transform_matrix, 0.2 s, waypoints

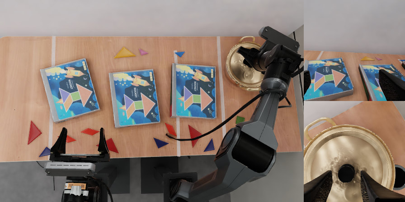R 426 -388 110, 30 -17 -94, -48 -87 1, 39. L 184 150 157, 98 -2 -20, 0 -100 10, 100. Camera 146 5 853, 19 -7 -98, 1 -100 7
right matrix: 0.821 -0.484 0.302 0.426 -0.452 -0.875 -0.173 -0.388 0.348 0.005 -0.937 0.110; gripper: 0.039
left matrix: 0.199 -0.004 0.980 0.184 0.093 -0.995 -0.023 0.150 0.976 0.096 -0.197 0.157; gripper: 0.100

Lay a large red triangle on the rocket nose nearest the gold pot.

right matrix: 0.843 -0.451 0.292 0.408 -0.420 -0.892 -0.164 -0.375 0.335 0.016 -0.942 0.128; gripper: 0.040
left matrix: 0.198 -0.004 0.980 0.184 0.093 -0.995 -0.023 0.150 0.976 0.096 -0.197 0.157
